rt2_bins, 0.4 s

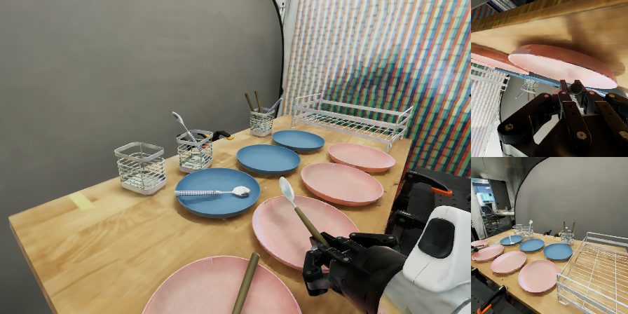R 298 332 52, 66 -60 -44, 54 80 -27, 13. Camera 230 630 319, 59 -69 -42, -75 -66 3

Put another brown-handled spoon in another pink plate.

0 128 128 127 127 128 128 163
